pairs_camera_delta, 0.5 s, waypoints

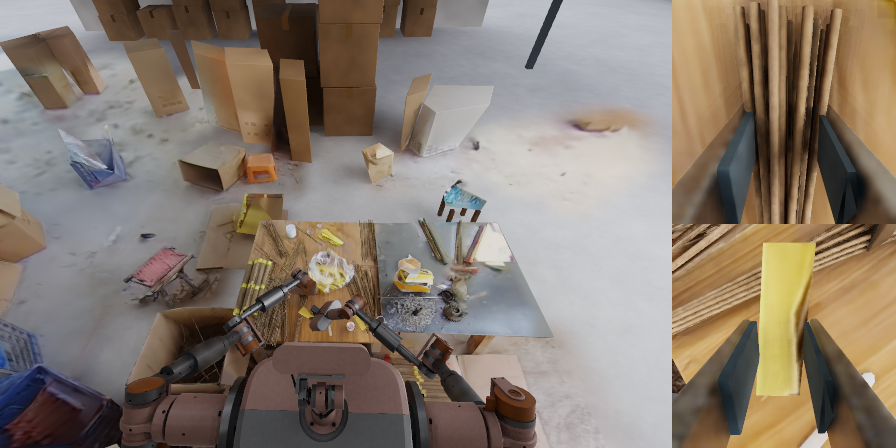R -101 420 1357, -48 31 82, 56 -61 56, 23. L -159 354 1494, 2 52 85, 99 7 -7, 27. Camera 1351, -1 -69 -73

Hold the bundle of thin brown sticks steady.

R: position x=-36 y=+18 z=+21 rotation rx=-0.9 ry=-2.1 rz=-2.9 grip=-3 | L: position x=+0 y=+0 z=+0 grip=-4
